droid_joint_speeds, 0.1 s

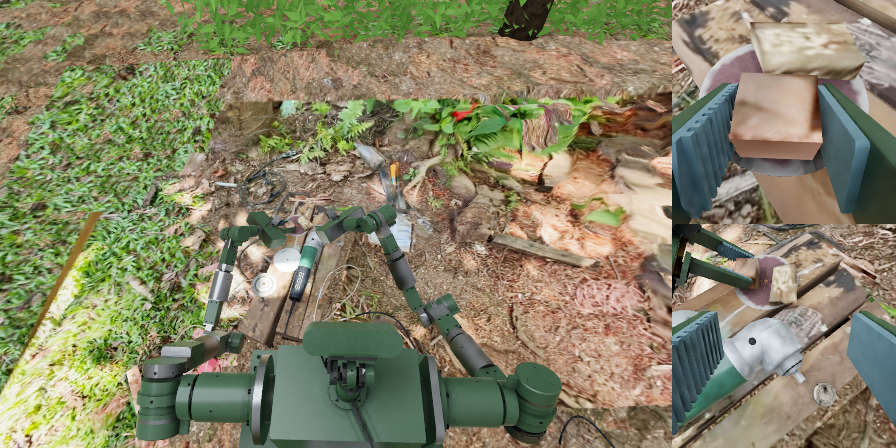R joints 149 -104 -114 -70 20 86 -4, 614 60 161, 52 43 -74, 65 -76 1, 64. L joints -116 -91 98 -84 -39 66 42, 693 206 24, 53 -64 -56, -77 -64 0, 36. Camera -158 40 1267, 57 -1 -82, 1 -100 2

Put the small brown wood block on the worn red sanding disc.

[0.00, 0.00, 0.00, 0.00, 0.00, 0.00, 0.00, 0.25, 0.03, -0.02, -0.04, -0.02, -0.03, -0.07, 0.03, 1.00]
